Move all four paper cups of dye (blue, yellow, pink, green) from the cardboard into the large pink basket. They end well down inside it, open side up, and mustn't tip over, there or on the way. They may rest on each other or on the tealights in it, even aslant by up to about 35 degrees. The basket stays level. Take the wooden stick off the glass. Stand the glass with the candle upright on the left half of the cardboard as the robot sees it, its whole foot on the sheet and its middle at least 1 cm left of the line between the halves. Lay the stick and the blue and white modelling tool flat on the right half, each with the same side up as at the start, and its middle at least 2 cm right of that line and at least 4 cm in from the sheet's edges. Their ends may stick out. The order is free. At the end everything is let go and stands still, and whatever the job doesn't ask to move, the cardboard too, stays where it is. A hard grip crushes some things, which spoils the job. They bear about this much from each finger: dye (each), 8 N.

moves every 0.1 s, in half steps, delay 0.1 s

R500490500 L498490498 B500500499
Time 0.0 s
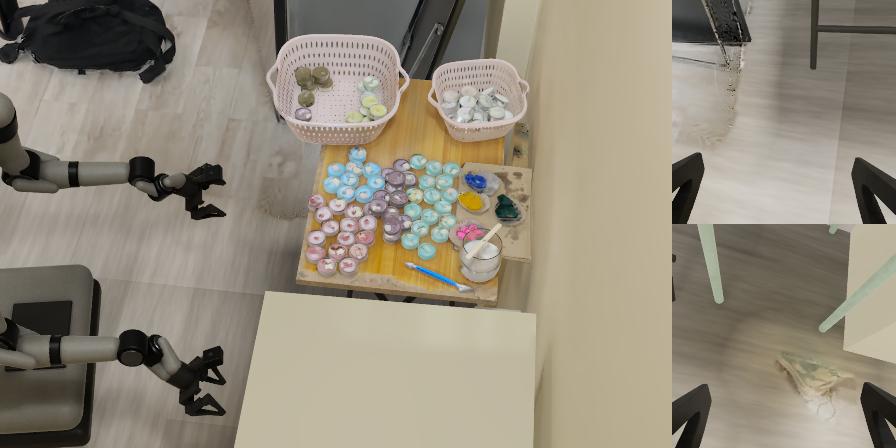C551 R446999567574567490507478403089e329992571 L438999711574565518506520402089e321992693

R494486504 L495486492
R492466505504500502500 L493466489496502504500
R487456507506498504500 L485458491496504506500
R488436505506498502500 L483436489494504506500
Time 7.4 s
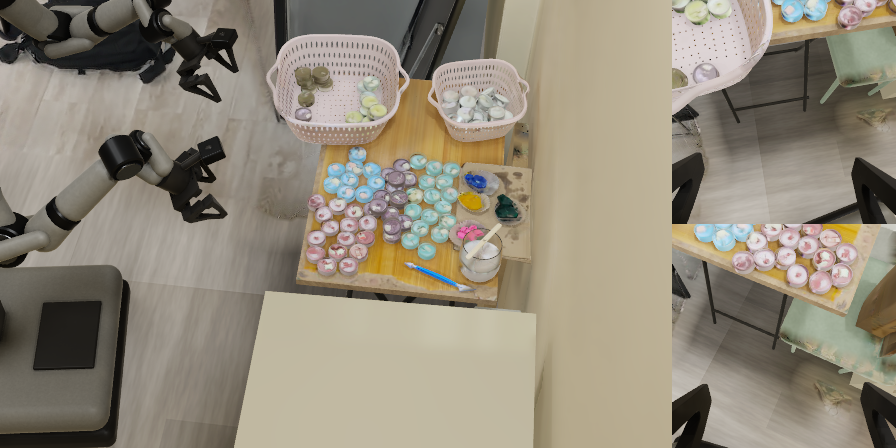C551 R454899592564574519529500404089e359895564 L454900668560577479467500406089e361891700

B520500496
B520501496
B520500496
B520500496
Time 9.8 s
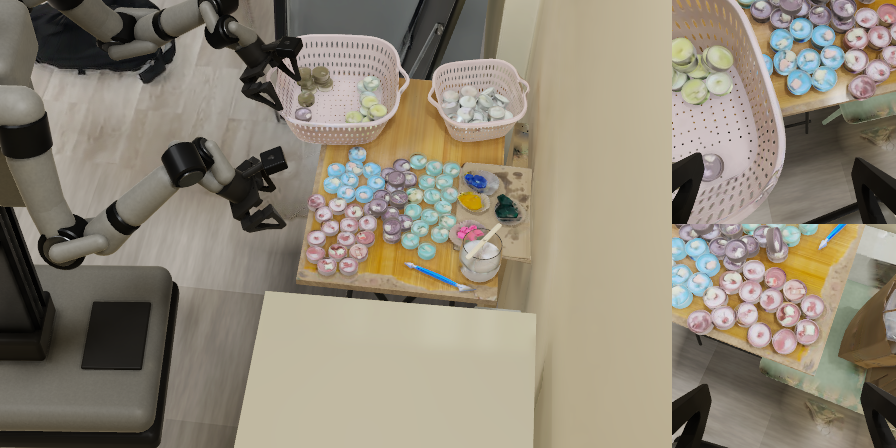C551 R483899585565574516524500403089e386895563 L486900662559577476462500408089e395891699

B520499496
B520499496
B520499496
B519499496
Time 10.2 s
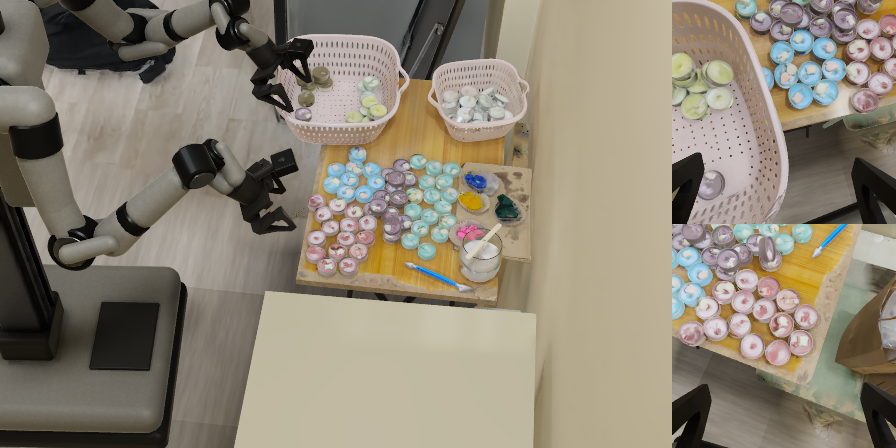C551 R487899584565574515523500403089e391895562 L492900660558577476461500408089e401891698

B519499495
B519499495
B519499496
B520499496
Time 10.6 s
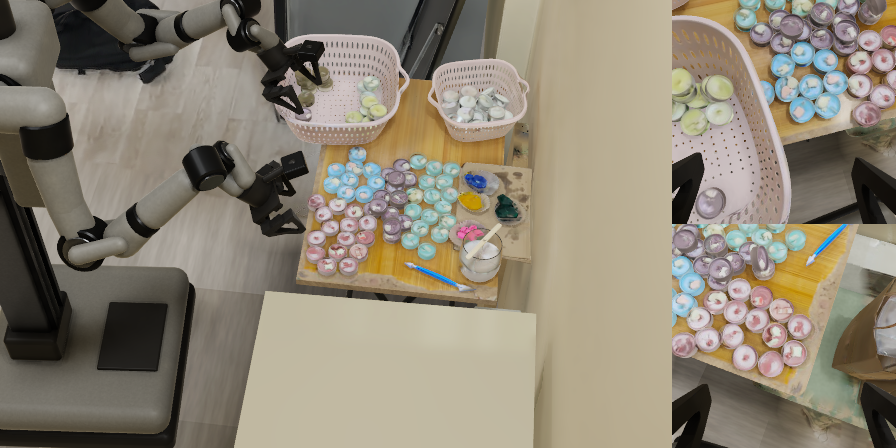C551 R492899583566574514522500402089e395895562 L497900659558577475460500408089e406891697

B520499496
B520499496
B520500496
B519500496
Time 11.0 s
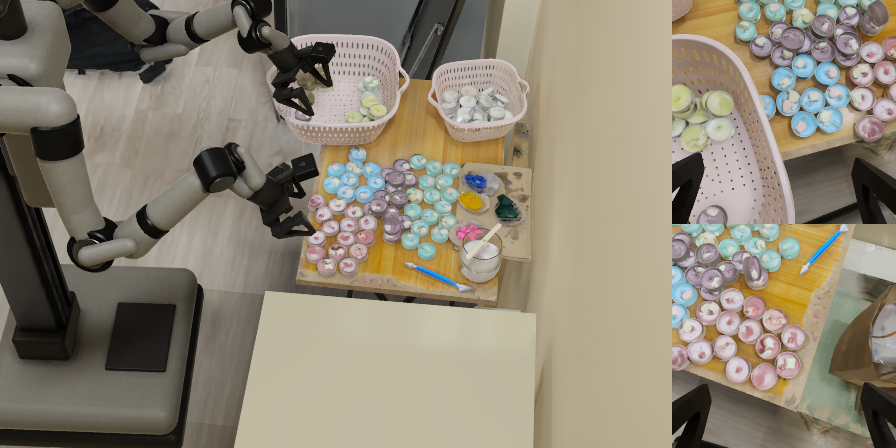C551 R497899581566574514521500402089e400895561 L502900657558577474459500409089e412891697

B519500496
B519499496
B519499496
B520499495
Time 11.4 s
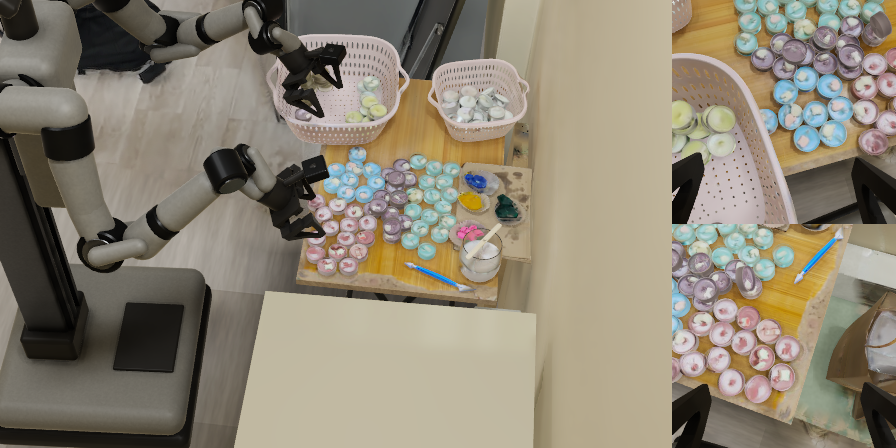C551 R501899580566574513520500402089e404895561 L508900656558577474459500409089e418891696

B520499495
B520499496
B520499496
B519499496
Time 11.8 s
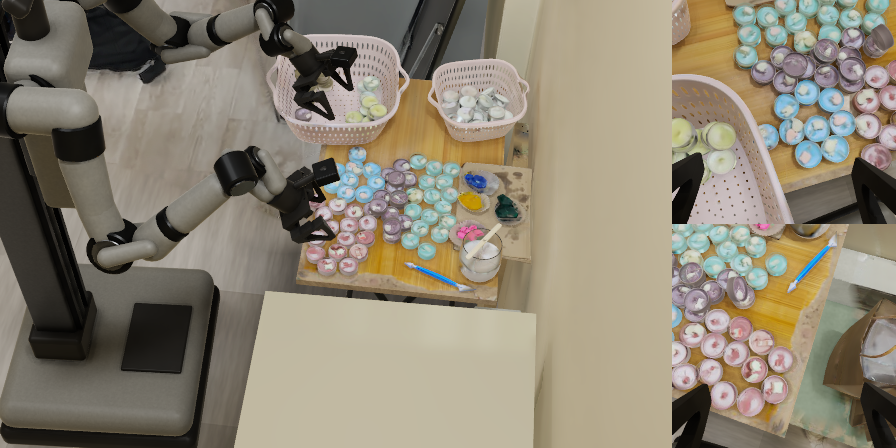C551 R506899579566574513519500402089e409895560 L513900654558577473458500409089e423891696

B519499496
B519499496
B519499496
B520499496
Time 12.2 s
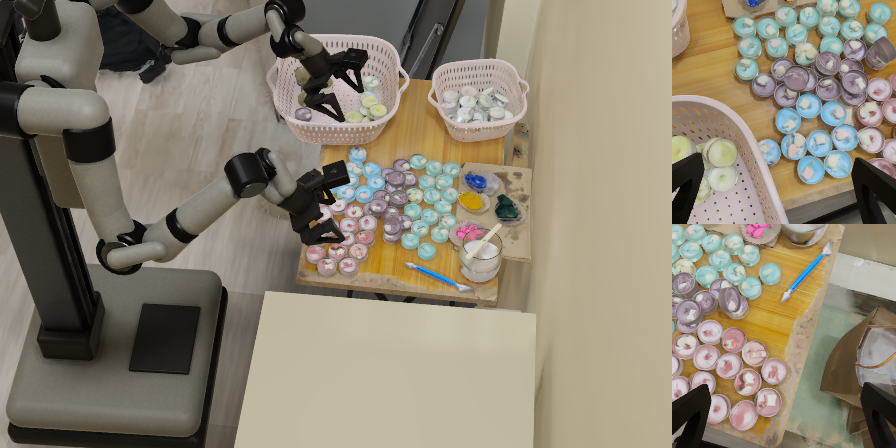C551 R511899577566574512519500402089e413895560 L518900653557577473457500410089e429891695

B520499496
B520500495
B520500495
B520500496
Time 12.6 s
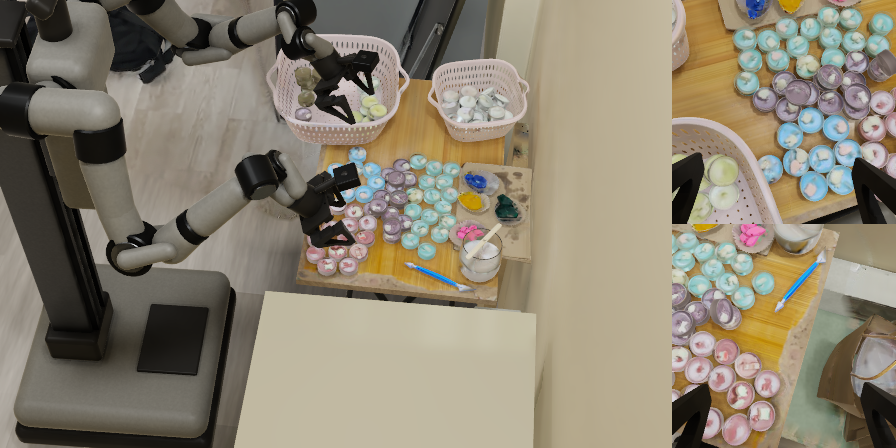C551 R515899576566574512518500402089e418895559 L524900651557577472456500410089e435891694

B519499496
B519499496
B519499496
B519499496
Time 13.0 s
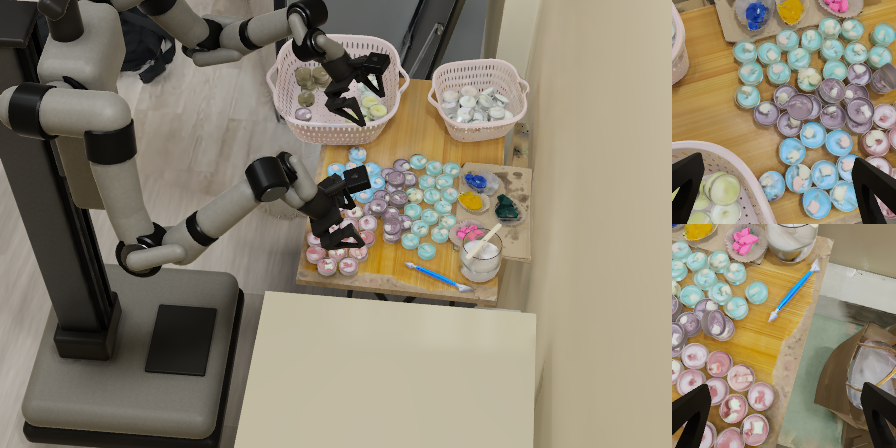C551 R520899574566574511517500401089e422895558 L529900650557577472455500411089e440891693

B520499496
B520499496
B520499496
B520499496
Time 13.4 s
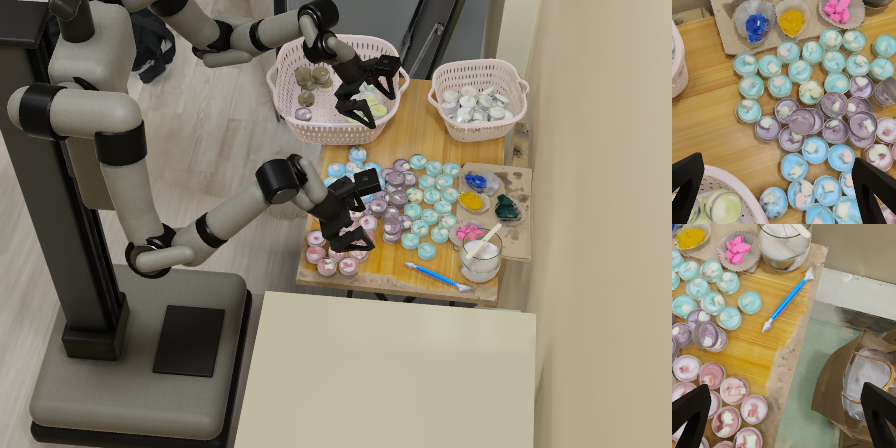C551 R524899573566574510516500401089e427895558 L534900648557577471455500411089e446891692

B520500495
B520500495
B519500496
B519499496
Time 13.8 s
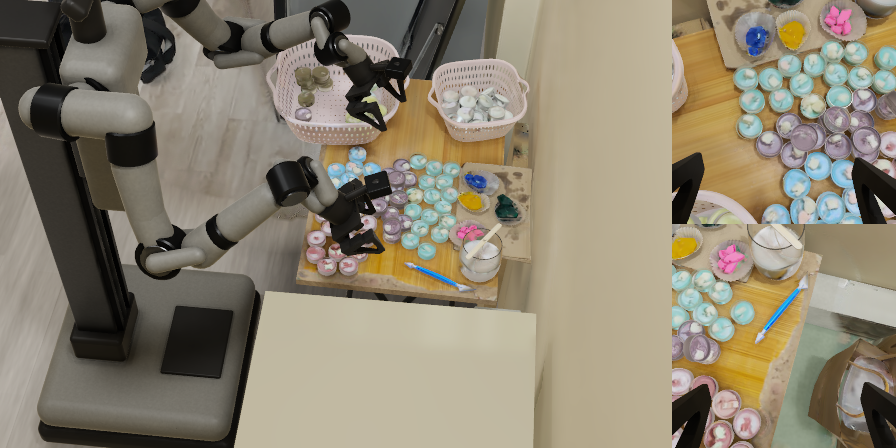C551 R529899571566574510515500401089e431895557 L539900646556577471454500411089e452891691

B519499496
B519499496
B520499496
B520499496
